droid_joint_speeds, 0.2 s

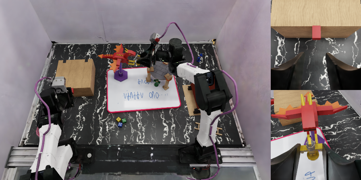R joints 17 116 77 31 -59 -3, 458 -16 201, 24 97 -8, 97 -25 -6, 40. L joints 14 43 22 -9 9 5, 267 348 122, 86 5 -50, 6 -100 0, 41. Camera -168 12 930, 51 -1 -86, 0 -100 1

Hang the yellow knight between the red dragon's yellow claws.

[0.00, 0.03, 0.01, 0.00, 0.00, 0.00, 1.00, 0.00, 0.00, 0.00, 0.00, 0.00, 0.00, 0.54]
